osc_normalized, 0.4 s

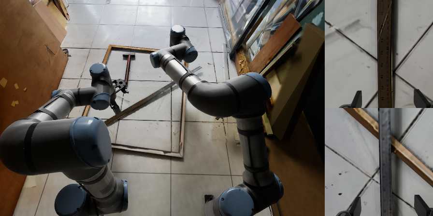R 748 -94 104, 2 -2 -100, -79 -62 0, 76. L 482 243 95, 2 -2 -100, -79 -62 0, 74. Camera -108 -19 1023, 55 0 -84, 2 -100 2

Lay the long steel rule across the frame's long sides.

[0.000, -0.003, -0.259, 0.002, -0.005, -0.004, -0.47, 0.003, 0.000, -0.260, 0.000, 0.000, 0.000, -0.46]
